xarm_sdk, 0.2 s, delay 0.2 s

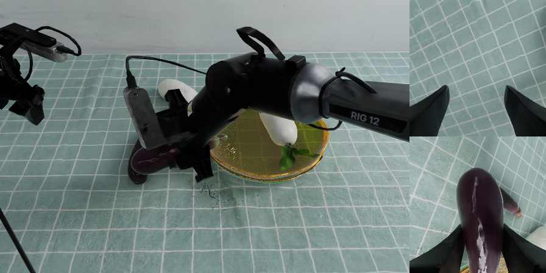R 378 104 100, 29 43 -85, 82 36 45, 40. L 441 363 141, 25 4 -97, -40 -91 -14, 67. Camera 1 46 521, 70 0 -71, 0 -100 -1
right.set_servo_cartesian([378.4, 104.0, 99.7, 152.0, -14.5, 121.2])
right.set_gripper_position(332)
left.set_servo_cartesian([441.1, 363.0, 141.3, -171.9, -11.9, -25.4])
left.set_gripper_position(560)

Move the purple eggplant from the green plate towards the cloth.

right.set_servo_cartesian([349.6, 159.1, 85.4, 149.9, -14.2, 127.9])
right.set_gripper_position(0)
left.set_servo_cartesian([441.0, 363.0, 141.4, -171.9, -11.9, -25.4])
left.set_gripper_position(558)
